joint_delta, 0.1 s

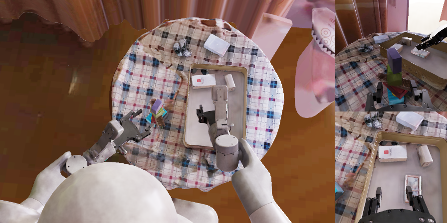R joints 9 28 -43 -87 43 27 -21, 468 -110 91, 68 22 -70, 31 -95 0, 47. L joints 13 23 27 -77 -13 -21 -14, 383 87 105, 78 -58 -24, -60 -80 0, 53. Camera 73 -50 1295, 28 6 -96, 20 -98 0

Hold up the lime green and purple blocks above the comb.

R488503488475476504515499 L479510503531489485465501
